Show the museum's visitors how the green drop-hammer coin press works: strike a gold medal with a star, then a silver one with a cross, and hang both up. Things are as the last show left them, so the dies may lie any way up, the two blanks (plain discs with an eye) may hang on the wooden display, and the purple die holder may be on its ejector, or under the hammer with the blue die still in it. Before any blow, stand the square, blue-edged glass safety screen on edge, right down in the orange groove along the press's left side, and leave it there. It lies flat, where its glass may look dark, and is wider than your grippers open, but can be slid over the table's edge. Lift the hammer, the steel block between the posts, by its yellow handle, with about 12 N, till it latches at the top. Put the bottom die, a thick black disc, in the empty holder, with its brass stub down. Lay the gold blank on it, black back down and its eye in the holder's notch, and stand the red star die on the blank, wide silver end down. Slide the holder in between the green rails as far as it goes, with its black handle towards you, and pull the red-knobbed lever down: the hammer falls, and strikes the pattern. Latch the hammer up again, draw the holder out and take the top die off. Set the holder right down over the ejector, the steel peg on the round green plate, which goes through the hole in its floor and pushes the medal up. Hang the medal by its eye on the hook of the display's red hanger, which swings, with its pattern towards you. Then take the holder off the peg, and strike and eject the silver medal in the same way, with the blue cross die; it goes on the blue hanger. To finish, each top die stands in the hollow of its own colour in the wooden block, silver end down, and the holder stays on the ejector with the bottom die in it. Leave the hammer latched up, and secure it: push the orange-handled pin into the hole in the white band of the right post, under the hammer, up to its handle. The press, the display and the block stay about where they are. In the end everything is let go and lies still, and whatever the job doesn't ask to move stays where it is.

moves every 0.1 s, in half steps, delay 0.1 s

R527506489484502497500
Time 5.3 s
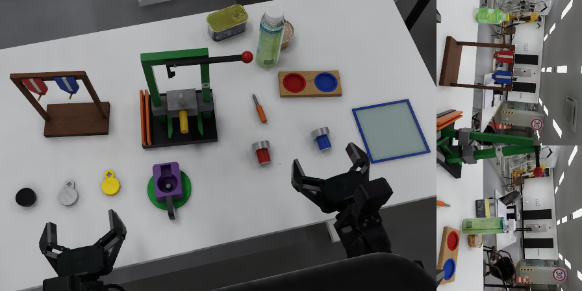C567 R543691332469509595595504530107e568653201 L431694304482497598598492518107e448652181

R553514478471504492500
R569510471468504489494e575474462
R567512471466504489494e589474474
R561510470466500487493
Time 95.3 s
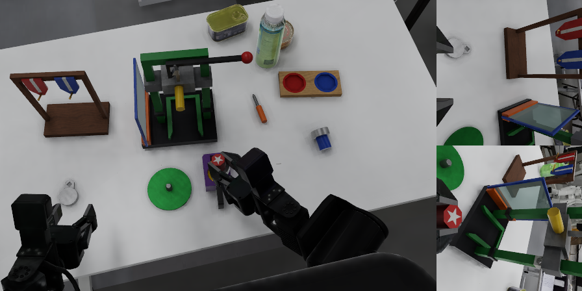C567 R494704327442545568576500565026e587654232 L428698303502565576600501497053e388621195

R500516500496510509490
R500516500496508507490
R500512500497506505490
R500504502
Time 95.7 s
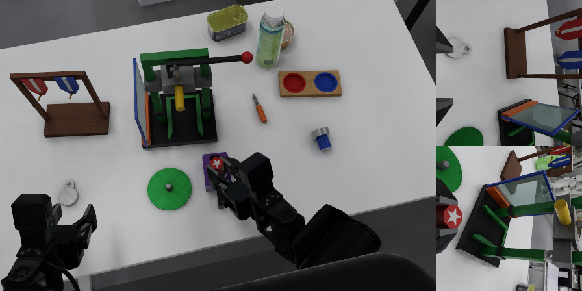C567 R494707326444543570580507560026e584655230 L428698303502565576600501497053e388621195

hold
hold
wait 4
R501504504
R501508506
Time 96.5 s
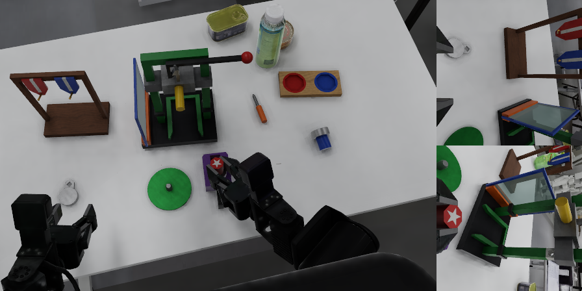C567 R494707327444543571580508559026e583655229 L428698303502565576600501497053e388621195

R500508510
R498506510
R498506510
R498506510
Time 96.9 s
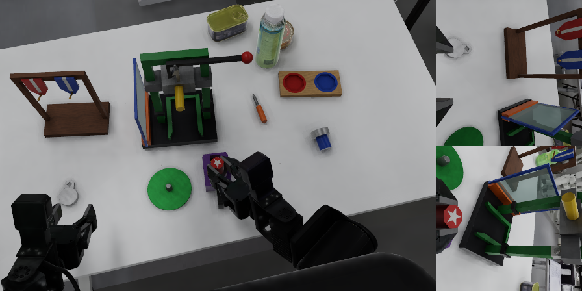C567 R494709328444543571581508559026e582655230 L428698303502565576600501497053e388621195

R498506510
R498506510e503498517
R499502506e505498515
hold
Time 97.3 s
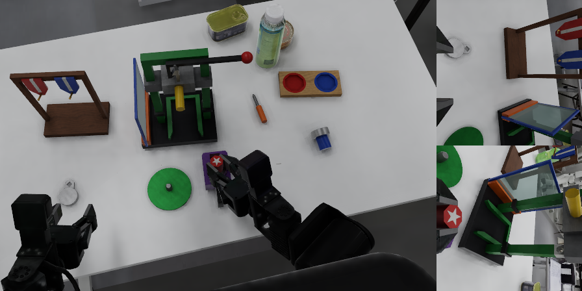C567 R494711329444543571581509558026e581655232 L428698303502565576600501497053e388621195

hold
hold
R502500500500500498525
R502500500500500498525
R502500500500500500521
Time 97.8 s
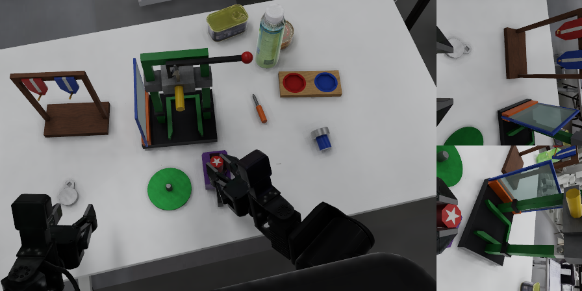C567 R494711329444543571581508559036e581655233 L428698303502565576600501497053e388621195

R500498502500500500506
hold
hold
hold
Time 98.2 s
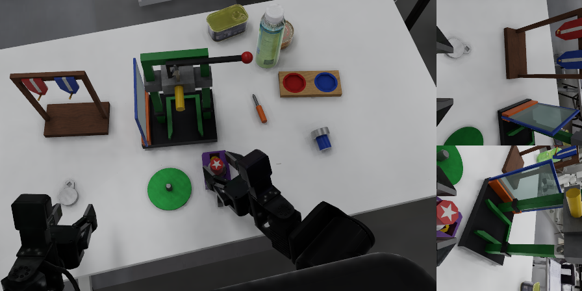C567 R494711330444543571581508559049e582655232 L428698303502565576600501497053e388621195

R509492486
R517486475
R520490472
R514496482
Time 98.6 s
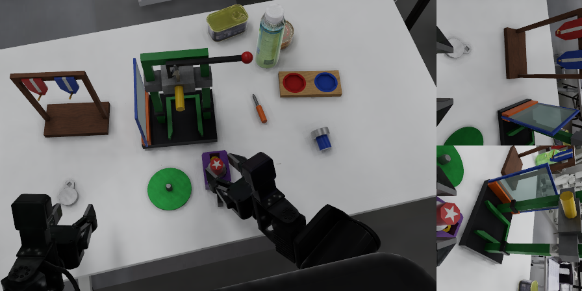C567 R496708327444543571581507559049e584655231 L428698303502565576600501497053e388621195

R511496486
R511496486
R511496484
R511496486
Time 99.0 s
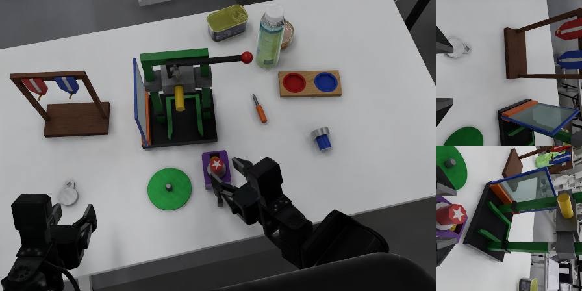C567 R498707324444543571581508559049e588654228 L428698303502565576600501497053e388621195

R511496488
R511498488
R511498488
R506500491
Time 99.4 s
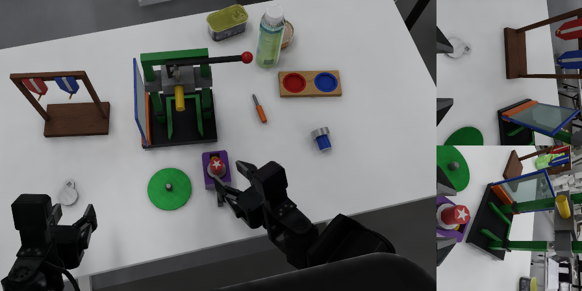C567 R500706322444543571581508559049e590653227 L428698303502565576600501497053e388621195

R503502495
hold
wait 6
R526496501496504497500 L514474503
R553492501495508495500 L528446504500498500500
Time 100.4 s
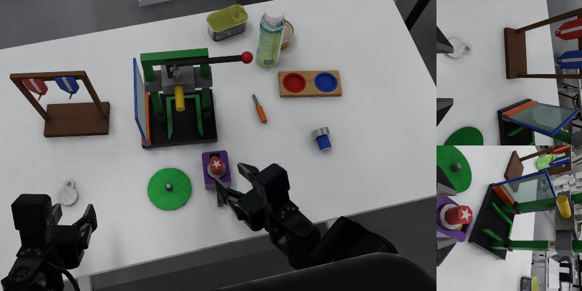C567 R501706321445544571581508558049e591652226 L428698302501565576600501498053e388621195

R567490502495510493500 L533432507
R541496498497506495500 L521456508
R541494498495506495500 L531466510504500501500
R554492497493510494500 L549466510502496500500
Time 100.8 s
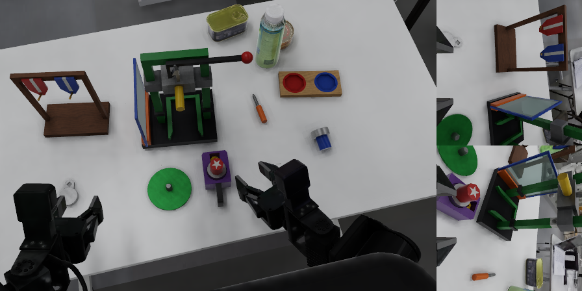C567 R511704321451549572584506553049e597650223 L433688303500564577600501499053e387619196

R567488500495512493500 L567458512
R566492497493510494500 L572474515505498497495
R566492499493510494500 L576490518506498499495
R567490502493510493500 L583504513502498498500
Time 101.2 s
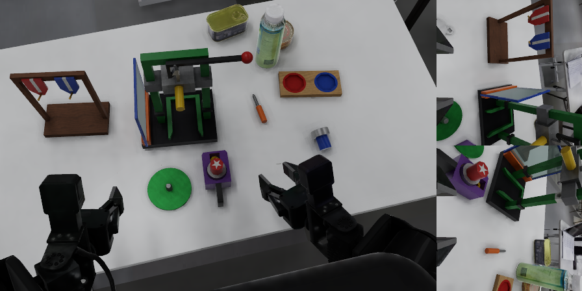C567 R524703321459554573588505546049e603646221 L445682305498563578600502502051e392627199

R541494498497506495500 L553500511
R541492500497506495500e511490484 L551506511502498498500
R554494497495508495500 L559512512
R565490501495512495500 L581516513501498496500
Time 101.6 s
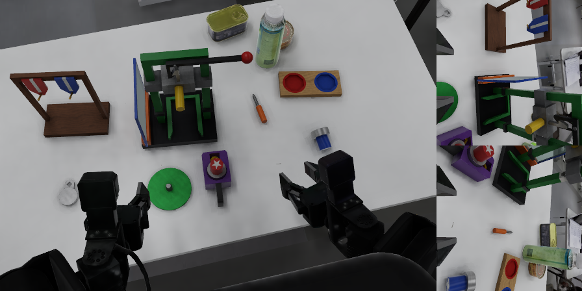C567 R534701321465558573591503541049e607643218 L456684307496561579600502504049e400637202

R541496498495508495500 L551508513
R541494500495506495500 L551510509502498498492
R553490499495508495500 L561514513502498502492
R567490502495510493500 L582518511500498498495
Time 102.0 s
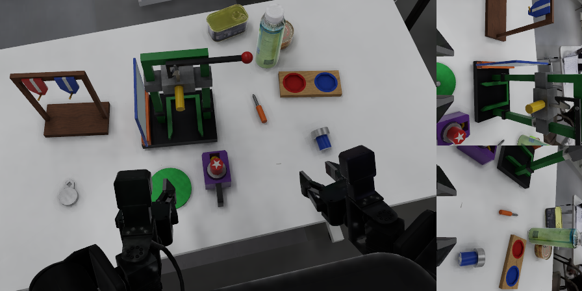C567 R544700321471562573593501536049e611640216 L467686309494560580600501507044e409645205

R541494498497506495500 L551508511
R516498499 L549516508
L554526513504498501500
L571532511502496498500e571530511
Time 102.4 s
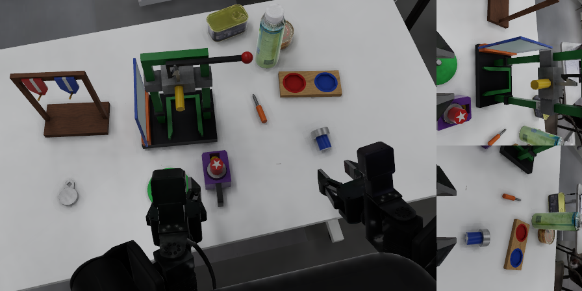C567 R551699321476564573595499532049e614638215 L478690311493559580600501508042e419650208

L548520506
L540530506
L537550508502498500500
L546556505
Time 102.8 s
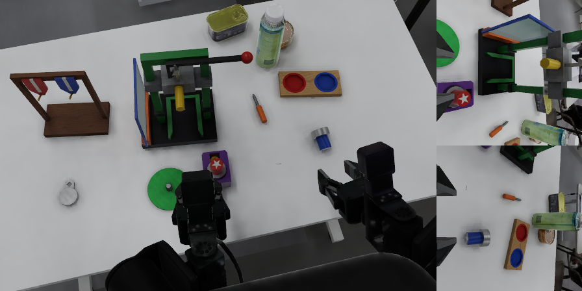C567 R551699321476564573595499532049e614638215 L486696313491558581599501510042e429654210

L532536503
L522530504502498498500
L517530506
L518532502
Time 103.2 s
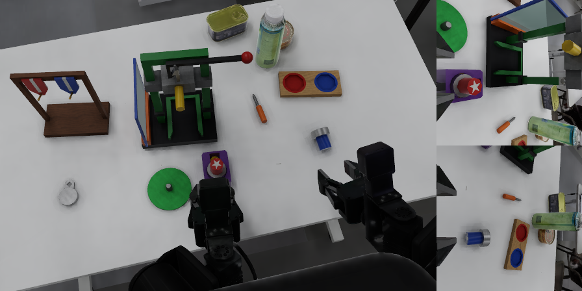C567 R551699321476564573595499532049e614638215 L492705314490558581599501511042e435656211

L514526503e507500516
L512520502e503500517
L509512506
L507512506
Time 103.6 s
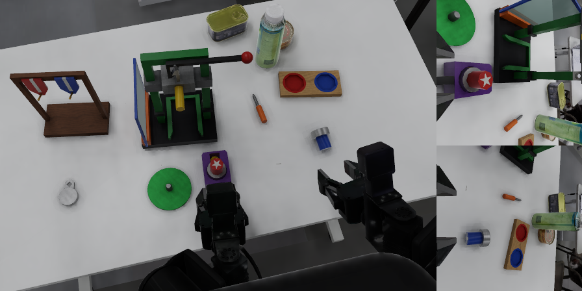C567 R551699321476564573595499532049e614638215 L494710313491558581599501511042e437656212

L509510504
L509510504
L509510504
L507506504e496498518
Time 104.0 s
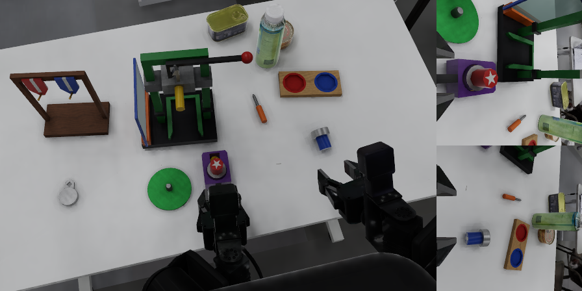C567 R551699321476564573595499532049e614638215 L495713314490558581599501511042e438656213

L505500503e492498517
L501496506
L499498504
hold
